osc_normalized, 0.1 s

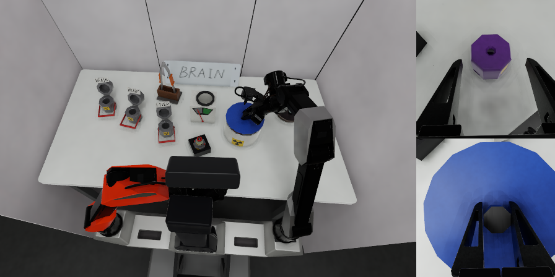R 397 -172 140, 16 58 -80, 96 -28 0, 24. L 178 -79 57, 69 -50 -52, -59 -81 0, 65. Camera -125 -22 899, 48 0 -88, 3 -100 2

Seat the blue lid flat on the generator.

[0.002, -0.001, 0.007, 0.003, -0.004, 0.002, 1.00, 0.000, 0.000, 0.000, 0.000, 0.000, 0.000, -0.28]
